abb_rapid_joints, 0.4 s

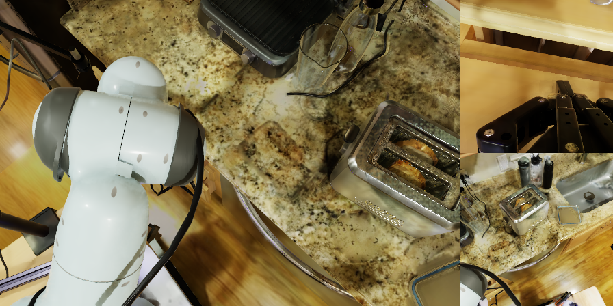R joints 31 49 20 -124 -127 137 146, 348 389 -142, 60 9 -80, -27 96 -10, 0. Camera 238 -47 1018, 17 22 -96, 79 -61 0
MoveAbsJ [31.0,49.4,20.5,-123.9,-126.7,136.9,146.0], vmax, fine, tool0;
g_MoveTo 0.5;

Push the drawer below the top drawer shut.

MoveAbsJ [28.1,55.6,20.8,-120.2,-119.7,148.6,138.7], vmax, fine, tool0;
g_MoveTo 0.0;
